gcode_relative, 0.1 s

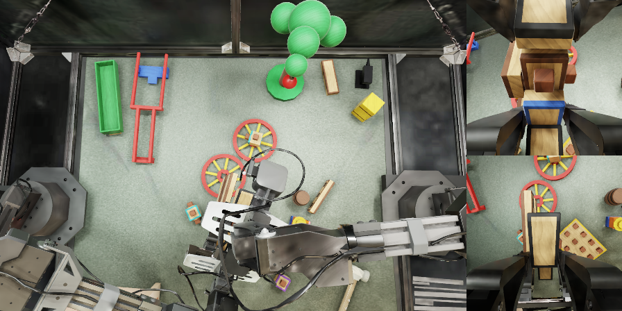R -11 -10 222, 17 15 -97, -29 -94 -19, 31. L -26 11 140, 83 -13 -54, -27 -95 -19, 31. Camera 14 -3 861, 15 1 -99, 1 -100 0

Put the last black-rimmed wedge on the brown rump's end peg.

T1 G91 G1 X-0.1 Y0.2 Z-2.5 A-0.2 B0.0 C0.1 S0.0
T2 G91 G1 X0.1 Y-0.6 Z1.1 A0.0 B-0.1 C-0.2 S0.0
